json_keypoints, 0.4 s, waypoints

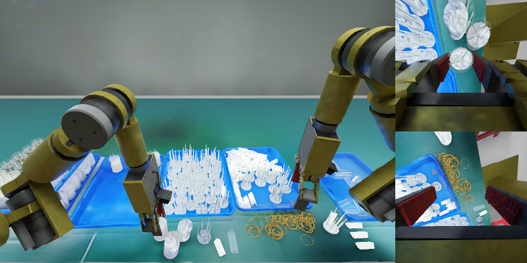R 384 -256 151, 0 0 -100, -94 33 0, 83. L 355 104 71, -1 -10 -99, -100 6 0, 39. Base. Camera 54 0 543, 85 0 -52, 0 -100 0
{"right": {"points": [383.6, -255.3, 270.7, 432.2, -272.8, 150.7, 335.0, -238.6, 150.6]}, "left": {"points": [355.4, 116.0, 190.0, 325.5, 105.7, 70.6, 384.2, 102.0, 70.6]}, "base": [0.0, 0.0, 0.000]}

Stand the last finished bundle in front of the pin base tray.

{"right": {"points": [383.7, -255.2, 270.8, 432.2, -272.5, 150.8, 335.1, -238.4, 150.8]}, "left": {"points": [355.8, 116.6, 181.7, 327.9, 105.5, 62.3, 383.1, 102.3, 62.5]}}
